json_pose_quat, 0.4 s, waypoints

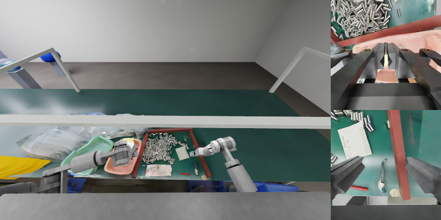R 483 -250 104, 30 0 -96, 1 -100 0, 74. L 478 236 136, 28 5 -96, -89 38 -24, 5. Base. Camera 103 -1 966, 72 0 -70, 0 -100 -1
{"right": {"position": [0.483, -0.250, 0.104], "rotation": [0.001, -0.989, -0.002, -0.149], "gripper": 0.074}, "left": {"position": [0.478, 0.236, 0.136], "rotation": [0.132, -0.554, 0.820, -0.060], "gripper": 0.005}, "base": [0.000, 0.000, 0.000]}

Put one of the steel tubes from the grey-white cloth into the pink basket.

{"left": {"position": [0.443, 0.319, 0.063], "rotation": [0.073, -0.596, 0.800, 0.004], "gripper": 0.001}}
